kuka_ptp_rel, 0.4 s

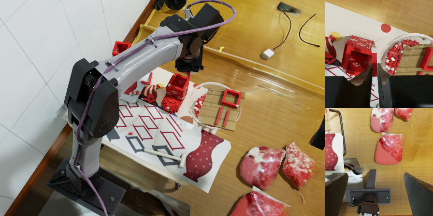R joints -12 85 111 -86 -5 -9, 277 -279 312, 50 -2 -86, -3 -100 0, 87. L joints -19 113 104 -56 -12 -35, 432 95 151, 47 6 -88, 30 -95 9, 7. Camera -20 -21 800, 41 18 -89, 44 -90 1

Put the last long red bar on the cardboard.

L: PTP_REL {A1 -5.34, A2 5.11, A3 5.70, A4 -2.22, A5 0.01, A6 0.09}
L: GRIP(0.0)
